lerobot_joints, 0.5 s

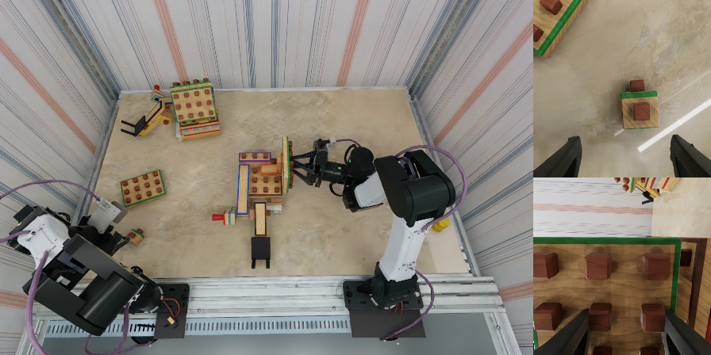R joints 13 112 33 78 -63 87, 336 -81 129, 26 97 0, 3 -1 -100, 45. L joints 55 69 39 -60 26 89, 155 401 72, 37 -24 -90, -55 -84 0, 59. Camera -113 -6 845, 49 0 -87, -2 -100 -1
{"right_j1.pos": 12.7, "right_j2.pos": 112.4, "right_j3.pos": 33.0, "right_j4.pos": 78.4, "right_j5.pos": -63.3, "right_j6.pos": 86.8, "right_grip.pos": 49, "left_j1.pos": 55.4, "left_j2.pos": 69.1, "left_j3.pos": 38.9, "left_j4.pos": -60.0, "left_j5.pos": 26.3, "left_j6.pos": 88.8, "left_grip.pos": 64}

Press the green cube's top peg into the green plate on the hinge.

{"right_j1.pos": 12.9, "right_j2.pos": 112.3, "right_j3.pos": 32.4, "right_j4.pos": 77.2, "right_j5.pos": -62.1, "right_j6.pos": 86.5, "right_grip.pos": 0, "left_j1.pos": 59.2, "left_j2.pos": 65.4, "left_j3.pos": 34.3, "left_j4.pos": -59.8, "left_j5.pos": 29.5, "left_j6.pos": 89.8, "left_grip.pos": 65}
